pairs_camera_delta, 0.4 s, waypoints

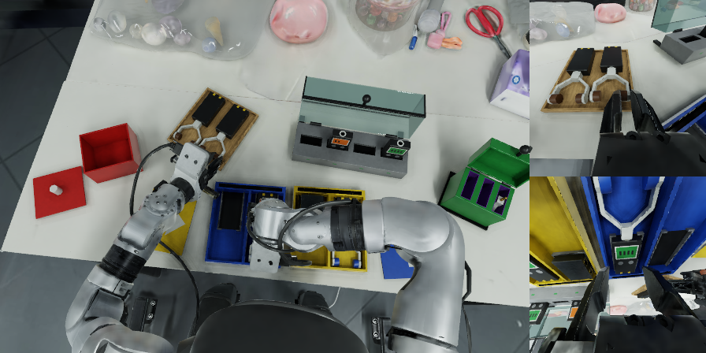R 6 70 657, -4 3 100, -99 -13 -4, 45. L -101 -39 721, 46 -57 68, 85 50 -16, 12. Camera 692, 0 -35 -94

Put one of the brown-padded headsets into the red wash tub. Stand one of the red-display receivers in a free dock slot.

R: position x=-11 y=-38 z=-25 rotation rx=+6.5 ry=-25.8 rz=+11.9 grip=-1 | L: position x=+1 y=-3 z=-64 rotation rx=-9.2 ry=+23.7 rz=-3.7 grip=-12
